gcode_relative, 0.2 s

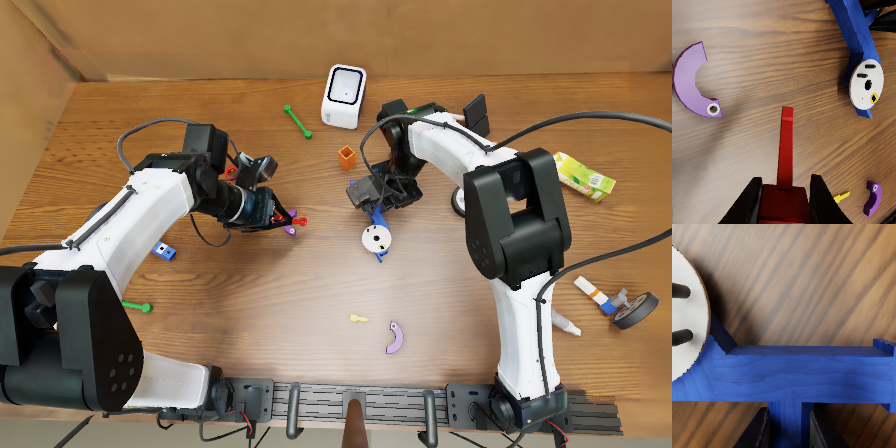R 390 -54 21, -12 22 -97, 87 50 1, 20. L 309 146 121, 10 -54 -83, -15 -84 52, 21. Camera 42 6 748, 38 5 -92, 2 -100 -5

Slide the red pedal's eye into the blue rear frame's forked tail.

T1 G91 G1 X0.2 Y-1.4 Z7.1 A0.0 B0.1 C-0.4 S0.0
T2 G91 G1 X0.0 Y0.0 Z0.0 A0.0 B0.0 C0.0 S1.0
